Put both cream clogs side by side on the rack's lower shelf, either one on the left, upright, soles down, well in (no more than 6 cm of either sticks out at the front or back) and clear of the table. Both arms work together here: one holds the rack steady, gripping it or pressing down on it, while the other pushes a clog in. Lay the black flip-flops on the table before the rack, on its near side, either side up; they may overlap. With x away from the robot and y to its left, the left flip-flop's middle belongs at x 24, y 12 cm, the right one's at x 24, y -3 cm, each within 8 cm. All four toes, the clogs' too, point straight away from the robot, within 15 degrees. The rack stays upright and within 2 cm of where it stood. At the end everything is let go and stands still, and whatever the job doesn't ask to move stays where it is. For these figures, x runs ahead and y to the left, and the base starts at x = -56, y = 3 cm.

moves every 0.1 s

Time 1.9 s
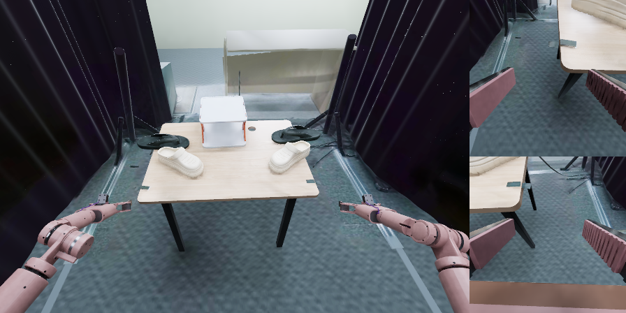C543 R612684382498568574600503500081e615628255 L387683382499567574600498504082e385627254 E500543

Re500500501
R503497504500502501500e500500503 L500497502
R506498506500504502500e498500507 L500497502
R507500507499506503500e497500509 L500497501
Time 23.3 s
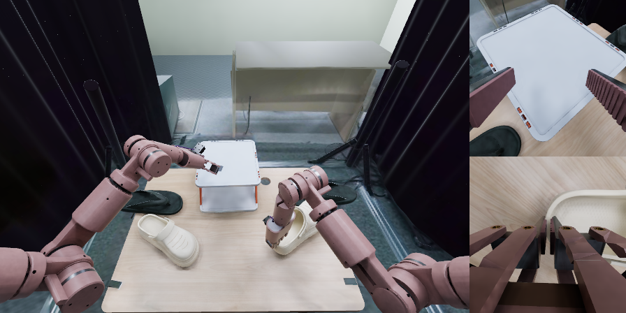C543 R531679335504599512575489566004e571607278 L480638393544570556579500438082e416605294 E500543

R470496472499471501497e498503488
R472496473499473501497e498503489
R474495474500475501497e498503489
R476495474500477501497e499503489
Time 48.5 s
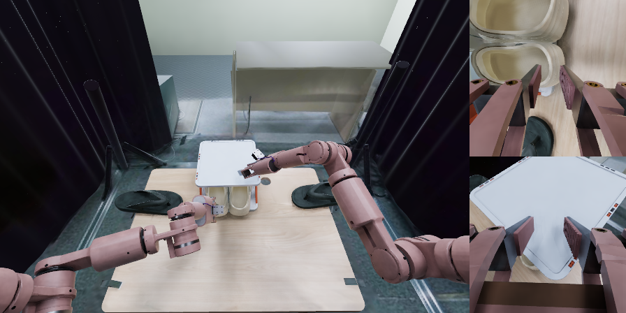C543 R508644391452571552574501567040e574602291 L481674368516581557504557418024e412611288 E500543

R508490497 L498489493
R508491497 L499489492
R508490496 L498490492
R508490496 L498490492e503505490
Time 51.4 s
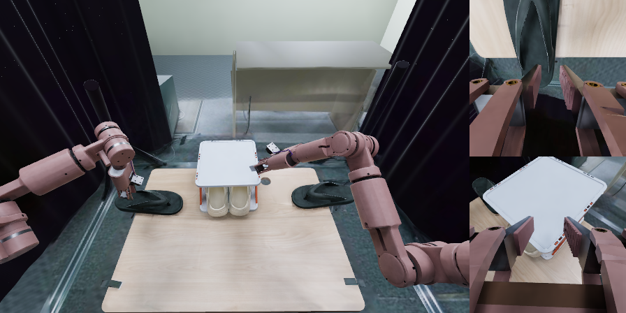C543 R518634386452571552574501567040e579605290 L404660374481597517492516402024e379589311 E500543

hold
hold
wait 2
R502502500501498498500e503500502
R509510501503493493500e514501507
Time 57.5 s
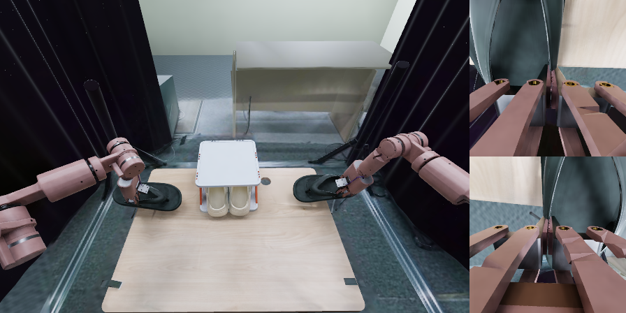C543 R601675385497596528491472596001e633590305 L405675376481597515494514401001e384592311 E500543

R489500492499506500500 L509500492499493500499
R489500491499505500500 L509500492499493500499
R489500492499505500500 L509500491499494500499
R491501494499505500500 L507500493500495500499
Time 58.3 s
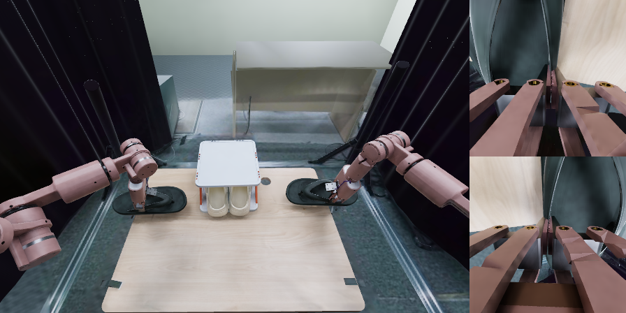C543 R592675378502597525508475597001e627592305 L411676369478597508515512402001e392593311 E500543

R490500493499505500500 L508500493499494500499
R489500494499504501500 L507500493499494500499
R488500493499505501500 L508500492499494500499
R488500492499506500500 L509500492499494500499
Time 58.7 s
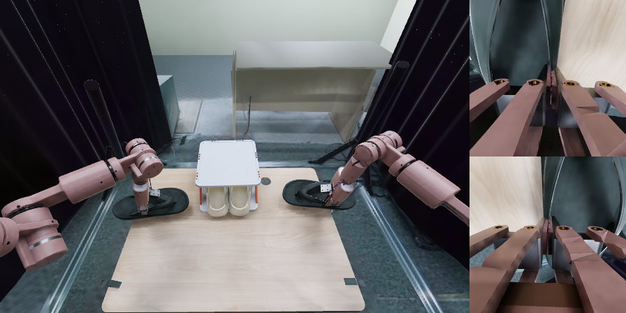C543 R588675375504597523516477596001e624593305 L415676366478597504524510403001e395593310 E500543

R488500493499506500500 L509500493499493499499
R490500494499505500500 L508500494500494499499
R490500494499505500500 L508500493500495500499
R488500493499505500500 L508501492499494500499
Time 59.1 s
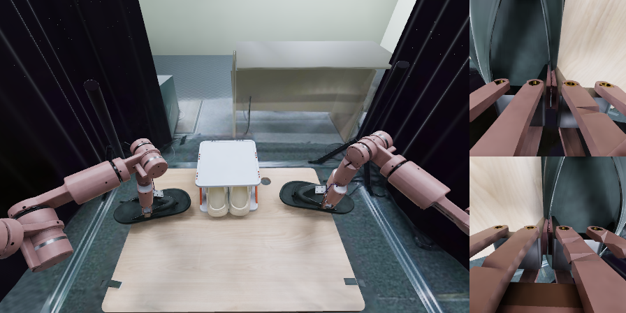C543 R583675372506598521524479595001e620594305 L418676363478597502533509406001e398594310 E500543

R488500492499505501500 L509500493499493500499
R488500492499506501500 L509500493499494500499
R488500493499506500500 L510500493499494499499
R489500494499505500500 L508500494499494499499
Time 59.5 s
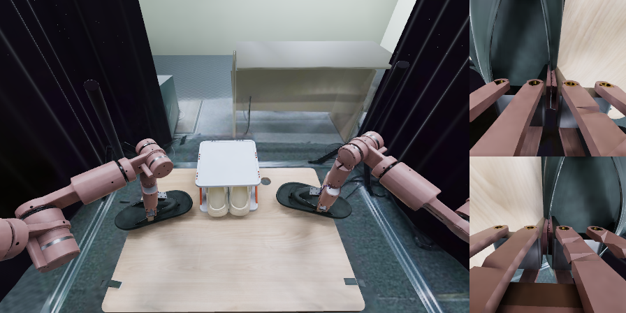C543 R578675369507598519532480593001e616595306 L422676360478598498543508410001e402594310 E500543

R490500494499505501500 L508500494499495500499
R489500492499505501500 L508500493499494500499
R489500492499505500500 L509500493500494499499
R488501492499506500500 L509500493500494499499
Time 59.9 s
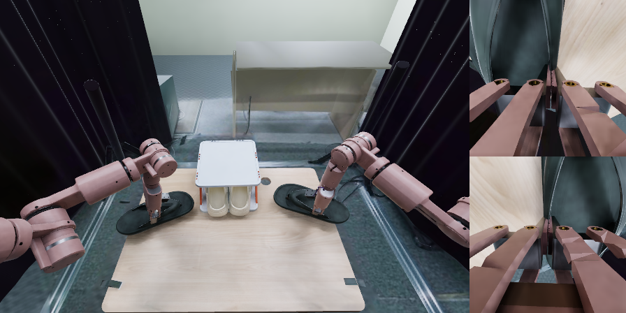C543 R574675366508598517540482590001e612596305 L426676357479598495551507414001e405593310 E500543

R488500493499506501500 L509501493499494500499
R489500494499504501500 L508500494499495500499
R490500494499505500500 L508500494499495499499
R489500492499506500500 L509500493499494499499
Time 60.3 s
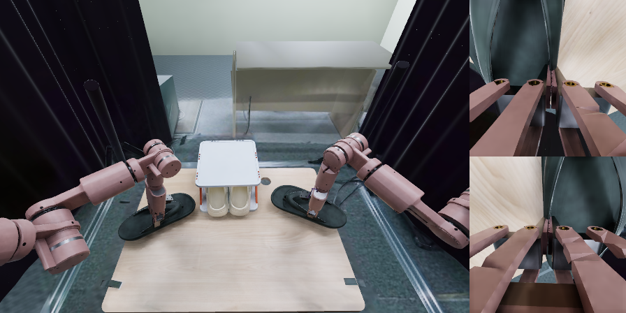C543 R569675362509599514548483586001e607597305 L429676354480598492559505419001e407593309 E500543

R488500492499506501500 L510500493500494500499
R488500493499505501500 L510501493500494500499
R488501492499505501500 L510501493499494499499
R490501493499505501500 L508500494499495499499
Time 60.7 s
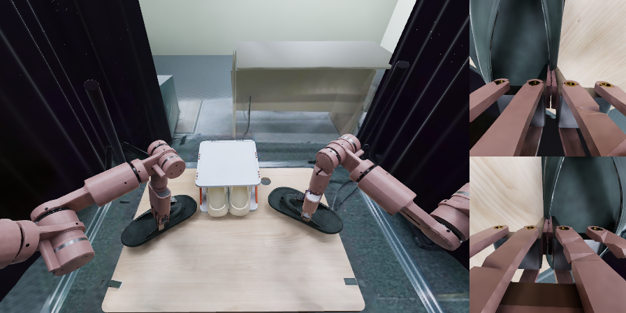C543 R564676359509599512555485582001e603597305 L433676351482598489566504425001e410594308 E500543

R490500494499505500500 L508500494499495500499
R489500493499506500500 L509500494499494499499
R488500492499506501500 L510500494500495499499
R488500492499505501500 L509501493500495500499
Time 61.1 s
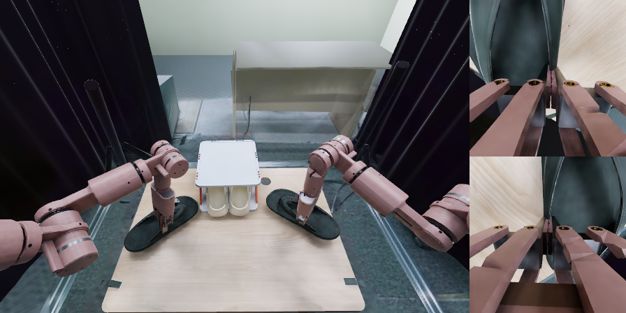C543 R560676356509599510562487577001e599598304 L437676348484598487572503431001e413593308 E500543

R488501492500505501500 L510501492499494499499
R490500494500505501500 L508500494499495499499
R490500493499505501500 L508500495500495500499
R489501492499506501500 L509501494500495500499
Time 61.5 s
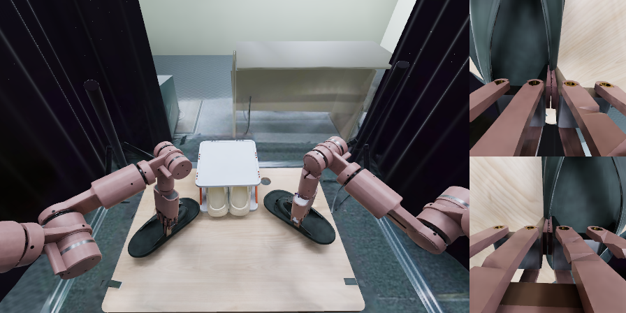C543 R555675353509599509569488572001e596598303 L441676345486598485578502437001e415594307 E500543

R488501492499506501500 L510501493499495499499
R488500492499505501500 L509500493499494499499
R488500492499505501500 L509500494499494499499
R490501494499505500500 L508501495500495499499
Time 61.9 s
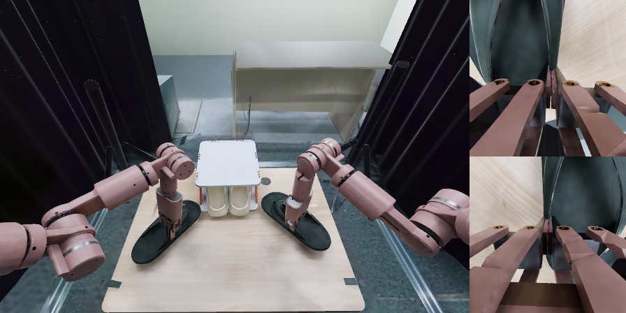C543 R550676349508599506575490566001e592598302 L445677342488598482583500445001e417594306 E500543

R490501493499505500500 L509501495500495500499
R489500492500506501500 L510501494499495500499
R488500492500506501500 L509500493499495499499
R488500493499505501500 L509500493500495499499
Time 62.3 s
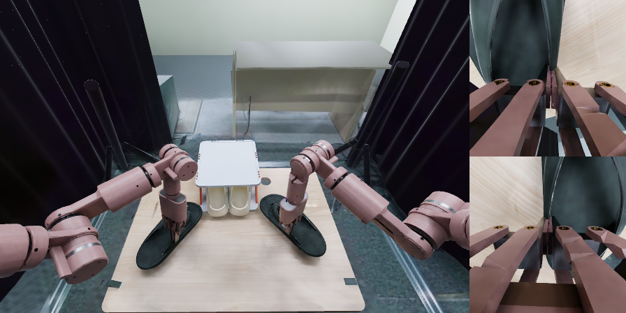C543 R545676346508600505580491559001e588599301 L449677340490598481588499452001e419594305 E500543

R488501492499505501500 L510501494500495499499
R490501493499505501500 L509501494500495499499
R490501493499505501500 L509500495500495499499
R489500493500506501500 L510501494499495499499
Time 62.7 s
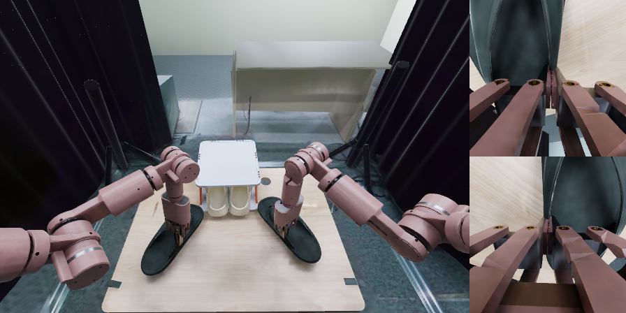C543 R541676343507600503585492552001e584599299 L453677337493598480591498459001e420596303 E500543

R488500492500506501500 L510501494499495500499
R489501492499505501500 L510500494500495500499
R489501492499505501500 L510500494500495499499
R490501493499505501500 L508501494499496499499
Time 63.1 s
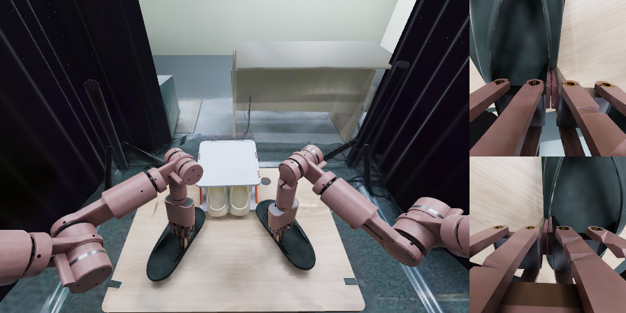C543 R536676340506600502589494544001e581599298 L457677335495598478594497466001e422596301 E500543

R490501493499505501500 L508501495500496499499
R489501492500506501500 L509501495500495499499
R488500492500506501500 L510501493499495499499
R489501492499505501500 L510500494500495500499
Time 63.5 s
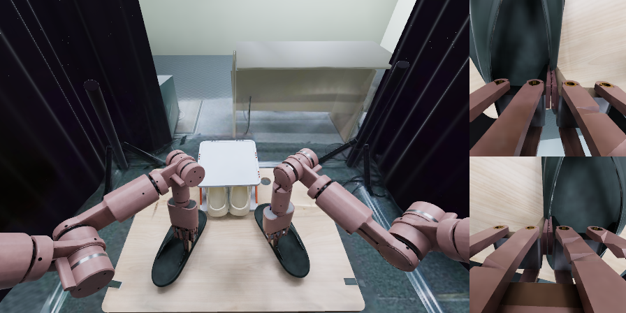C543 R532677336504600501593496536001e578599296 L461678332498597478596496474001e423597300 E500543

R488501492499505501500 L510500494500495500499e499501500
R490500493500505501500 L509501494500496499499e496501501
R490500493500505501500 L507501496500496499499
R489501492500506501500 L509501495499495499499
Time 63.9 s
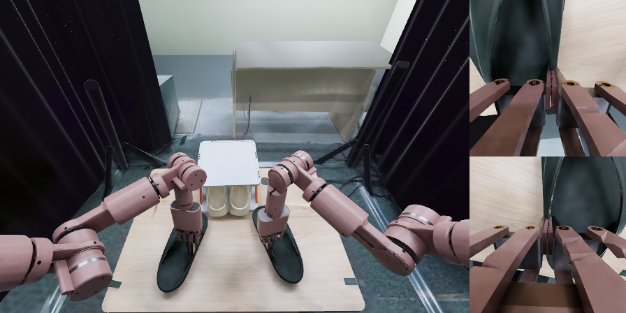C543 R527677334503600500596497528001e575599294 L465678330500597477598495481001e423598299 E500543

R488501492500506501500 L510501494500495500499
R489501492499505501500 L510501494500495500499
R488501492499505502500 L510501494500495499499
R490501493500505501500 L508500495500496499499
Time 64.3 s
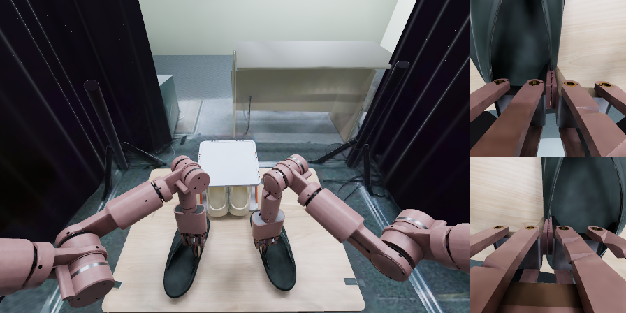C543 R522677330501600499598499520001e572599292 L469678327503597477599495489001e425598297 E500543

R491501493500505501500 L509501494499496499499e497501501
R489501492500505501500 L510501494500495499499e497501501
R488501492500506501500 L508501496500495500499
R488500492499506501500 L510501494500495499499
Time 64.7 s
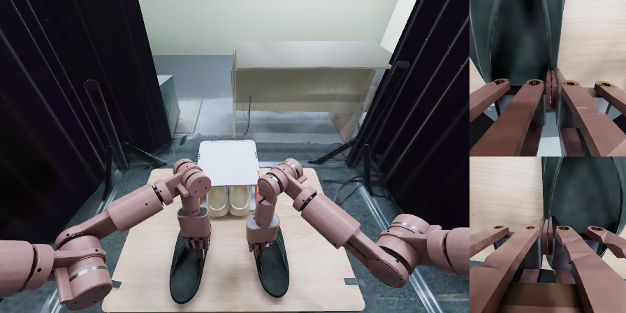C543 R517678327500600499599501511001e569599289 L473679325506597477600493497001e425599297 E500543

R489501492499505501500 L511500494500496499499
R490501493500505501500 L508501495500497500499
R491501493500505501500 L508502496500496500499
R490502493500505501500 L509503495500495499499e496501502
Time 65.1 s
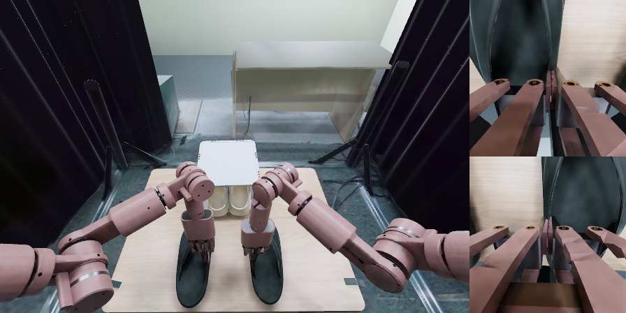C543 R513678324498600499600502503001e567599287 L477679323508597478600492503001e426600295 E500543

R491505494500504501500 L506505496500497499499e493501504
R494508495500503501500 L502509497
R498509497 L501508499
R499507499 L500506500
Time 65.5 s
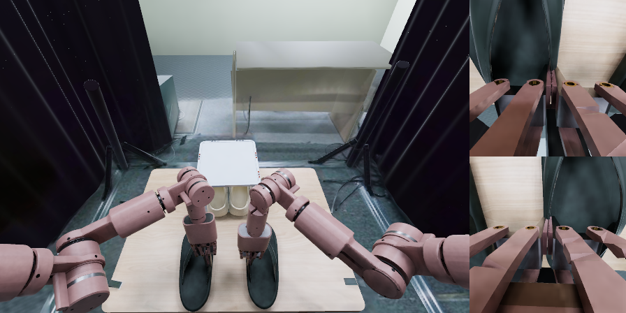C543 R511681323497600500600503499001e566600285 L478682322509597478600492506001e425600296 E500543

R500503500500500500524 L500503500500500500524
R500501500500500500524 L500500500500500500524
R500501500500500500518 L500500500500500500517
hold
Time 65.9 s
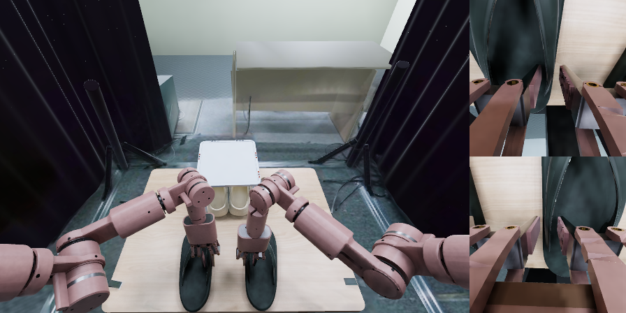C543 R511682323497600500600503499024e566600285 L478683322509597478600492506023e425600296 E500543

hold
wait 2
R500494500 L501494500
R500488500 L500488500
R500486500 L500486500e494498506
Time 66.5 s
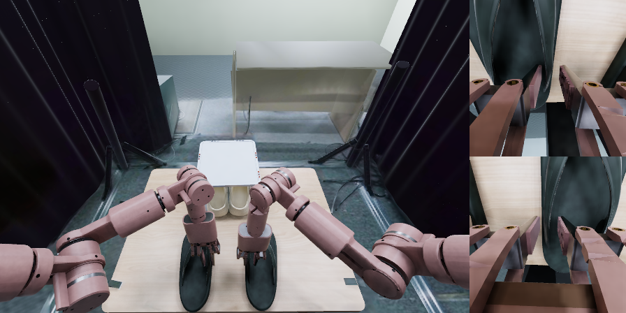C543 R511679322497600499600503499024e566600285 L479680322509597478600492505023e425600296 E500543

R500486501 L500486500e494497507
R499486501e502496507 L499487501
R499490500e502497507 L500490501
R503491502 L499491501
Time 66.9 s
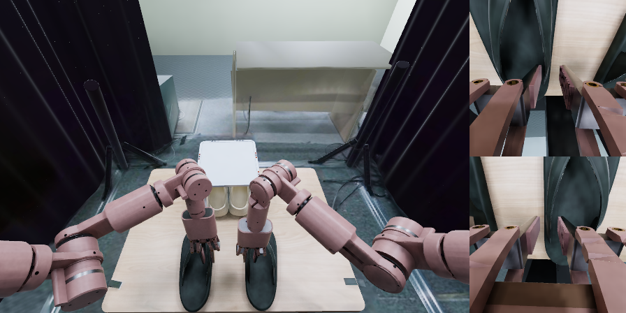C543 R511674322497600499600503498024e567599287 L479674322509597478600492505023e423599298 E500543

R504489501 L497489500
R506489501500500500537 L494489500500500500537
R508490500500500500537 L491490500500499500537e489501505
R509491500500500500525 L491491500500499500525e488501505
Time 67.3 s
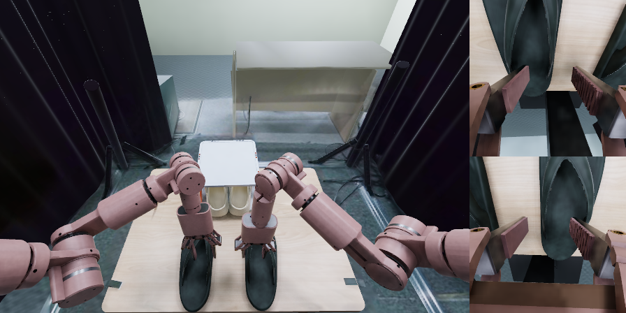C543 R514669323497600499600503498057e568599288 L476669322509597478599492506057e421600299 E500543

R509490501500500500507 L490491501500501500507
R510490501 L490490500
R507493501 L493493500
R503498501 L497498501
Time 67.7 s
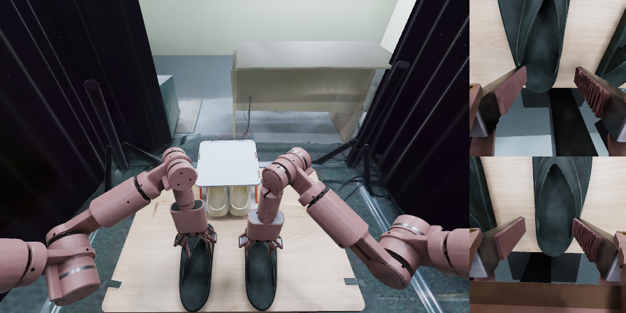C543 R517665323497600499600503498060e571600289 L472666322509597478600492505060e418600299 E500543

hold
hold
hold
hold
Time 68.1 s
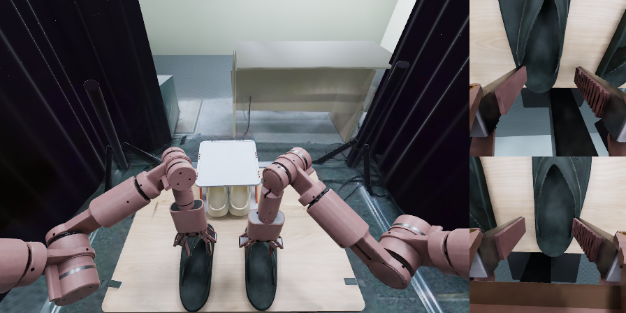C543 R517665323497600499600503498060e571600289 L472666322509597478600492505060e418600300 E500543

hold
hold
hold
hold
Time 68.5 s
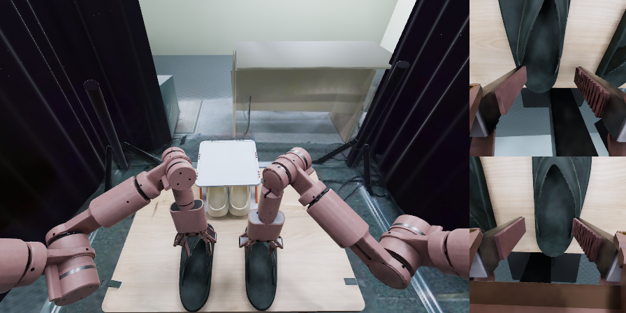C543 R517665323497600499600503498060e571600289 L472666322509597478600492505060e418600300 E500543

hold
hold
hold
hold
